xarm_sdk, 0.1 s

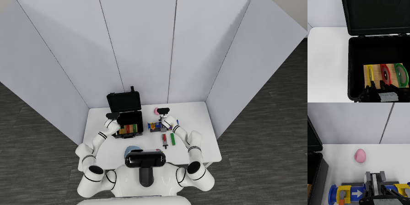R 522 -129 132, 50 4 -87, 6 -100 0, 27. L 455 242 149, 37 4 -93, 10 -100 0, 19. Camera -125 -44 1376, 56 -1 -83, -4 -100 -2
right.set_servo_cartesian([521.5, -129.3, 132.5, -179.7, -30.1, 3.5])
right.set_gripper_position(378)
left.set_servo_cartesian([455.5, 241.8, 149.1, -179.9, -21.7, 5.6])
left.set_gripper_position(266)

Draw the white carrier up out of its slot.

right.set_servo_cartesian([522.3, -128.4, 119.8, -180.0, -30.2, 3.9])
right.set_gripper_position(360)
left.set_servo_cartesian([455.3, 241.9, 148.9, -180.0, -21.7, 5.6])
left.set_gripper_position(274)
